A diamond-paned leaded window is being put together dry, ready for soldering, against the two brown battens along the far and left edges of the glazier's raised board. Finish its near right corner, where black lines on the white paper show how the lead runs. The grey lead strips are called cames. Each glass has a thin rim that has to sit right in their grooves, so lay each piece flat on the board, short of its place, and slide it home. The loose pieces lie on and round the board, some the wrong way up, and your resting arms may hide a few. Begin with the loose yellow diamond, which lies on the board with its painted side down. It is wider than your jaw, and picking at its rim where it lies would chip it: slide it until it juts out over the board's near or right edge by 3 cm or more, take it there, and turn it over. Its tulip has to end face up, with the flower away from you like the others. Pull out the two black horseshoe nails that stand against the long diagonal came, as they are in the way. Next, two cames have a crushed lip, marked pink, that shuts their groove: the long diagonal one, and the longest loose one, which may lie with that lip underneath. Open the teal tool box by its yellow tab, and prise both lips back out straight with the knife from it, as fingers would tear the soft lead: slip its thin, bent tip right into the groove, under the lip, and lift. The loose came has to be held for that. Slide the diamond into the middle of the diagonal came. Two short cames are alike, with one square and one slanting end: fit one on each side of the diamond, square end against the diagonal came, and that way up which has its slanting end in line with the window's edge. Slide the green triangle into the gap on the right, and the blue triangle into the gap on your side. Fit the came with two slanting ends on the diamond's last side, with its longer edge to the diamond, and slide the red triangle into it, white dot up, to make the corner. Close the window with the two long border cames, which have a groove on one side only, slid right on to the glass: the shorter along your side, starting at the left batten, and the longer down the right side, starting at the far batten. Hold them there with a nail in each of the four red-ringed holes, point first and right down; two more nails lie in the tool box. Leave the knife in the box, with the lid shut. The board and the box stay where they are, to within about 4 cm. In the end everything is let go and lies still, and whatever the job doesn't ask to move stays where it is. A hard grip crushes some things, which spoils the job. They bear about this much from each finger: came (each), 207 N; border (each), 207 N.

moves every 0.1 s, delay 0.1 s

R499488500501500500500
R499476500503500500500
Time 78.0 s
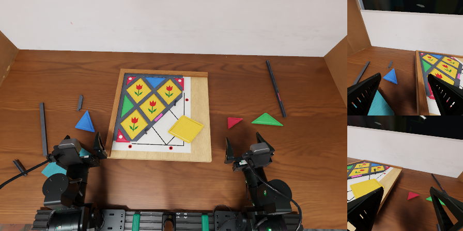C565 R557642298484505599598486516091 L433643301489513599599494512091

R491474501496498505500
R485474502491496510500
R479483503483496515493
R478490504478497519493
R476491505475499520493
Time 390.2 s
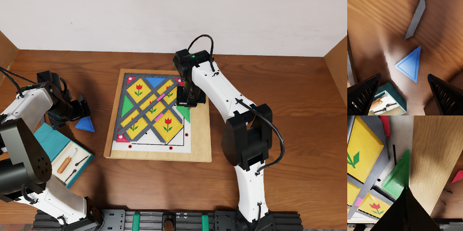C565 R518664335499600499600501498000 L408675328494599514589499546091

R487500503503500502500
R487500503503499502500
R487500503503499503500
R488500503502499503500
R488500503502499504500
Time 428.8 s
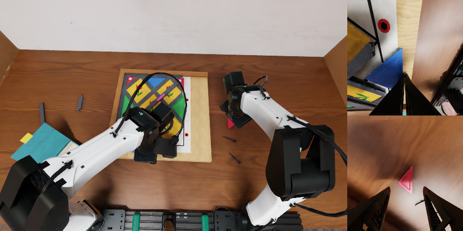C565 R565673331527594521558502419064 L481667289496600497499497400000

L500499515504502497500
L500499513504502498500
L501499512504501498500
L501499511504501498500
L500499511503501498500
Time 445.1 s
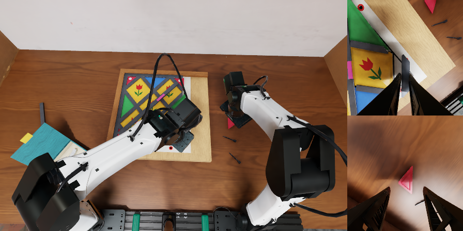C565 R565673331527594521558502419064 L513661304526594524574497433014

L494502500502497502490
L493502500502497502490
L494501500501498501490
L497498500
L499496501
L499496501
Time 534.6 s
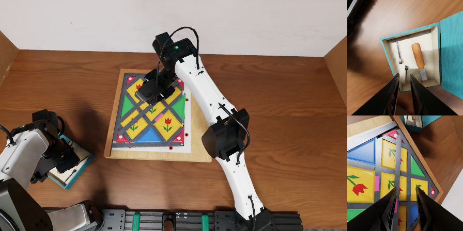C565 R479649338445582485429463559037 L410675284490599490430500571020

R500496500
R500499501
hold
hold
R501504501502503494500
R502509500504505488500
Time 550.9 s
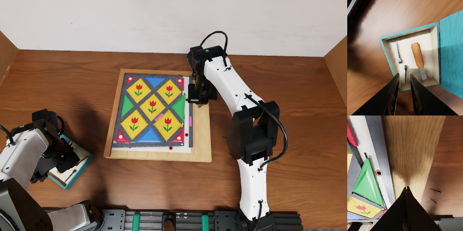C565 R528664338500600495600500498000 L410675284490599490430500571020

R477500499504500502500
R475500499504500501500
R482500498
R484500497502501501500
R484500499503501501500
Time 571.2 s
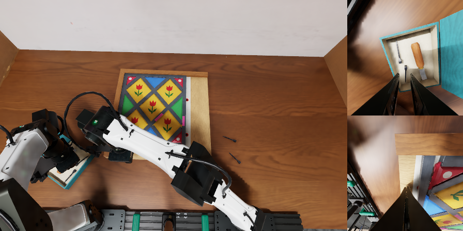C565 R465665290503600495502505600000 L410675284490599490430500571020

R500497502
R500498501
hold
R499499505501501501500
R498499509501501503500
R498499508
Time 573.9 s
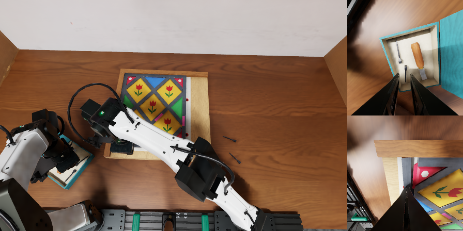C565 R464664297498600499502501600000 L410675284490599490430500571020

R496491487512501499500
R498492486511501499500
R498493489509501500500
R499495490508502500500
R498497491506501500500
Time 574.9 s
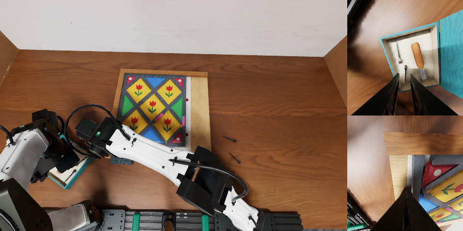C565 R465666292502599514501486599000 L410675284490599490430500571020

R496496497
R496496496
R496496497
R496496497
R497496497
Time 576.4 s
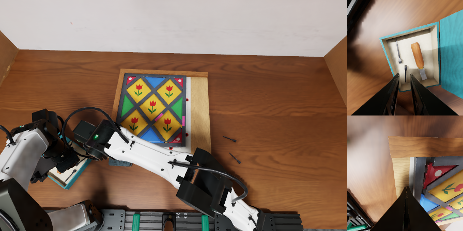C565 R464666291501599515502485599000 L410675284490599490430500571020

R499498501
hold
hold
hold
hold
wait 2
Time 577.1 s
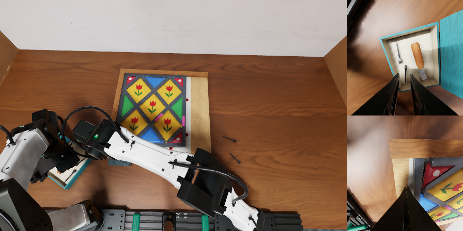C565 R464665292500599516502484599000 L410675284490599490430500571020

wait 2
R501501504
R501501508
R501502506
R502504508
R504506511
R504507511
R505510512
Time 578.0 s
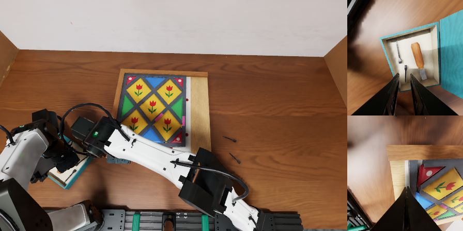C565 R463663293498599517502483599000 L410675284490599490430500571020

R505513511499500497500
R504513511498500497500
R504515508498500497500
R503517505498500496500
R504519503498500495500
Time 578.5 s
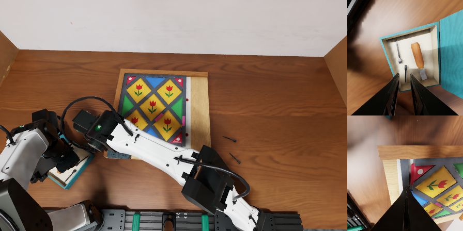C565 R463661296496598517503483598000 L410675284490599490430500571020

R504519503498500496500
R504520502498500495500
R504520502498500495500
R504519502498500496500
R504513502498500497500
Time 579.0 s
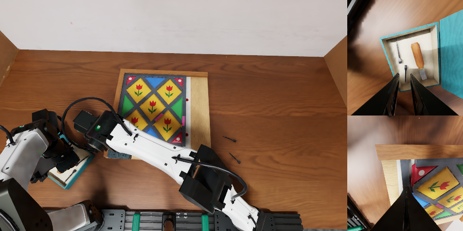C565 R463663296498599516503484599000 L410675284490599490430500571020

R503506502
R502506502
R502505502
R502505501
R502506501
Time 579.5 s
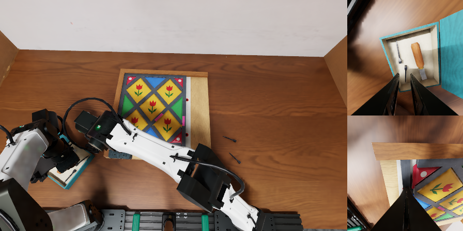C565 R463664297499599515502485599000 L410675284490599490430500571020

R502505501
R502505501
R500499499
R499493498
R495491493
R492490489
R491490489
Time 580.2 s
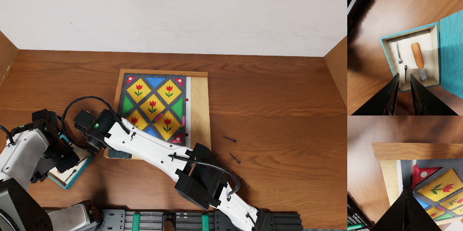C565 R463664297501599514502486599000 L410675284490599490430500571020

R490492488
R488494486502500502500
R488495485502500502500
R489495487502499502500
R490498490
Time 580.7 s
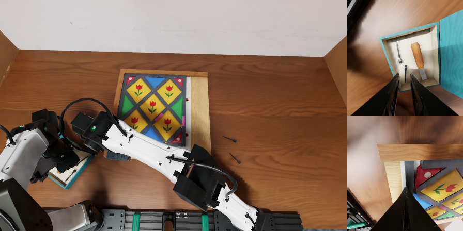C565 R463664295502599514503486599000 L410675284490599490430500571020

R491500492
R492503492
R492504492
R493504492
R493504492
R493504492
R493503492
R493503492
R493504492
R493504492
R493504492
R493497490
R493491490
R493491490
R492491490
R492491490
R492491491
R493491491
R493491491
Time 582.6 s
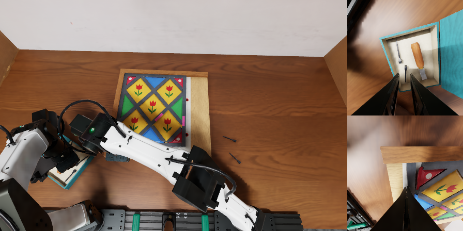C565 R462664294502599514502486599000 L410675284490599490430500571020

R494492492
R496492496
R499493500
R500493501
R500494501
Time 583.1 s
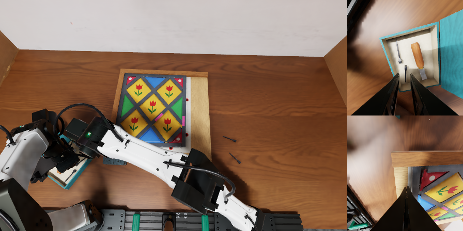C565 R461664292501599514502486599000 L410675284490599490430500571020

R500494501
R500494501
R500494501
R500495501
R500495501
R500495501
R500497501
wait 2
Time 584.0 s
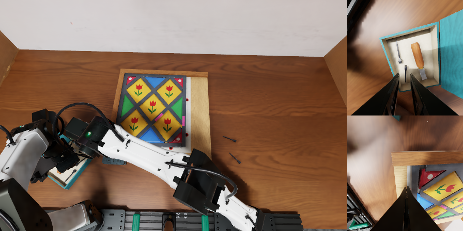C565 R460662292500599515502485599000 L410675284490599490430500571020

R500503501
R500506501
R500509501
R501512501
R504513499
R505512498
R504509498
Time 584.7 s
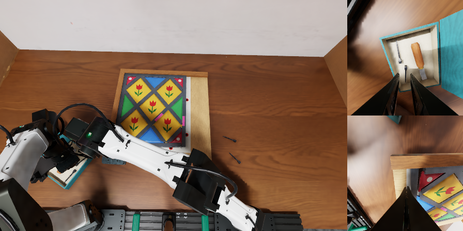C565 R459663292499599516502484599000 L410675284490599490430500571020

R504508499
R504508499
R504508499
R503506499
R502504499
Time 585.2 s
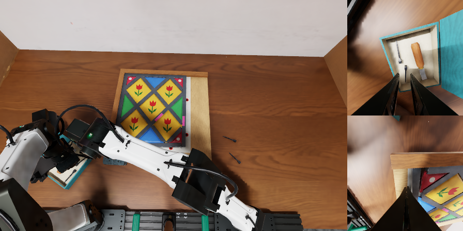C565 R460665292500599515502485599000 L410675284490599490430500571020

R501503500
R501502500
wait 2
R501502502500501500500
R502503504
R502502504
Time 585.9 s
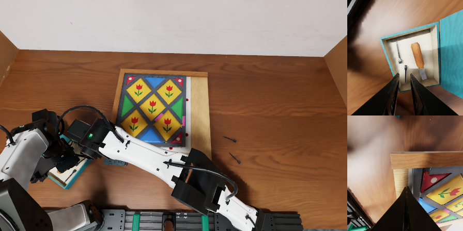C565 R460666292500599515502485599000 L410675284490599490430500571020

R502501504
R504500507500502500500
R506500510500503500500
R506500509
R506500510500503500500
R506500510
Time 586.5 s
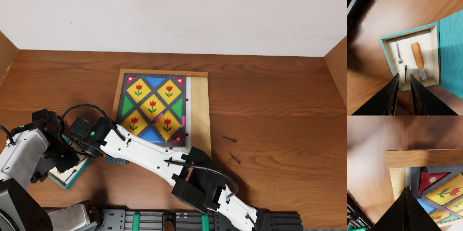C565 R461666293500599515503485599000 L410675284490599490430500571020

R505500509
R506499510500503500500
R506499511500503500500
R506499510500503500500
R505498508
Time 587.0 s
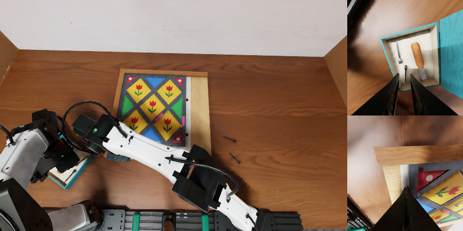C565 R462666295501599515505485599000 L410675284490599490430500571020

R503499506
R502498505
R502498505
R502498505
R502499504
R501499503
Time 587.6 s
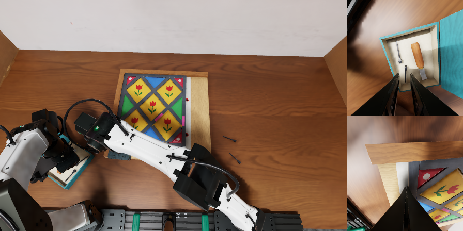C565 R463666296501599515506485599000 L410675284490599490430500571020

R500498503
R500498503
R499499503
R499500502
R499500502
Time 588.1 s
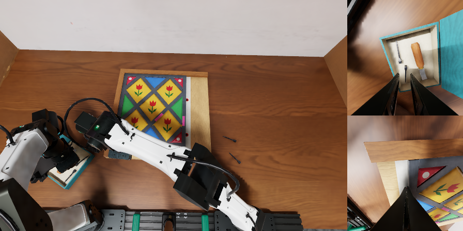C565 R464666296501599514507486599000 L410675284490599490430500571020

R499500502
R499500502
R499500502
R499500502
R499500502
R499500502
R499500502
R499500502
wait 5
R500498495
R500496489
R500496489
R500496489
R500479487502500503500
R500462485504500507500
R500464485504499506500
R502475484501499504500
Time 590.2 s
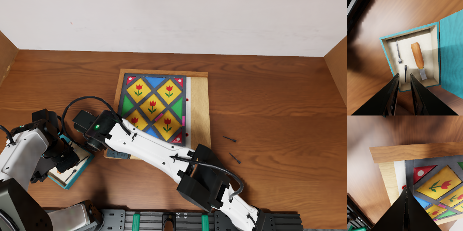C565 R463660297497598518509482598000 L410675284490599490430500571020

R527495490492502500514
R549506498484504499507
R567505502480506502506
R571500503479506507500
R568500493479504511507
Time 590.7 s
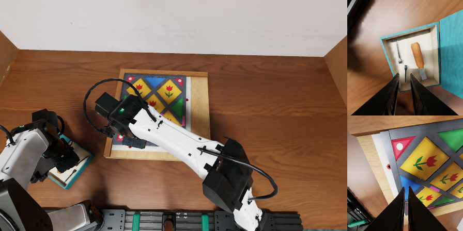C565 R479656304495599514520487597008 L410675284490599490430500571020

R563503485479502513500
R562505480480501516507
R561506478482502519505
R559504474486502522508
R557503471489503525506
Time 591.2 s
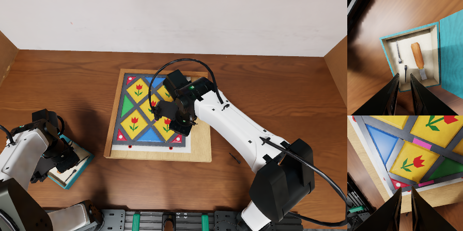C565 R511655310480598501536506593019 L410675284490599490430500571020

R554503467493503527508
R552503465497504528505
R548503462502504529506
R545502461507505529500
R541503460513506529500
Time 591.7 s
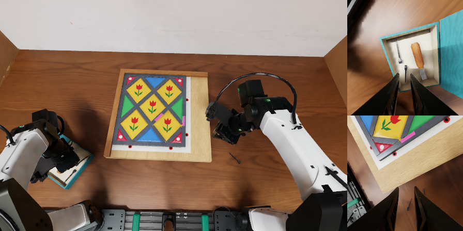C565 R544656304456589511551515585030 L410675284490599490430500571020

R537505461518507528500
R527521463521506524500
R519535467523505520500
R512545467524505517500
R510547468525507516500
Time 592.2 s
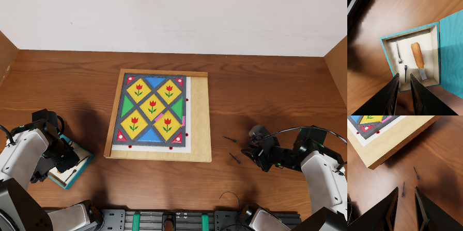C565 R569665293447573543568506573031 L410675284490599490430500571020

R494530477519502514500
R479510487514497512500
R475495497511494509500
R476495497507496510500
R476497496504497510500
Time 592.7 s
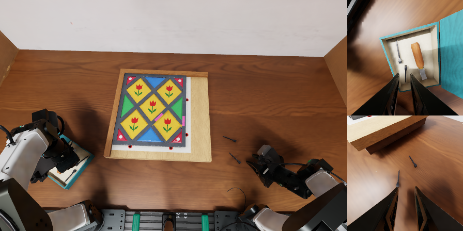C565 R575676287447562558572497569031 L410675284490599490430500571020

R477498495503498511500
R481498497502499509500
R487497499502499507500
R492497500501500504500
R495498500
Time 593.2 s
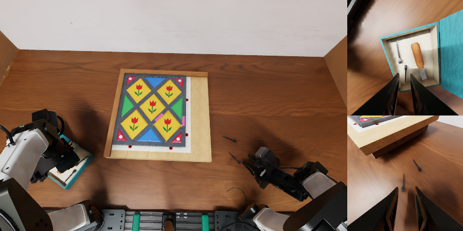C565 R571676287443557559571499570031 L410675284490599490430500571020

R497499499
R499499500
hold
hold
hold
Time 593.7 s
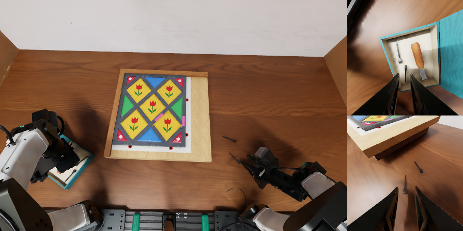C565 R570675287441555559571500570031 L410675284490599490430500571020

hold
hold
hold
hold
R495508502500501500500
R492513505500502500500
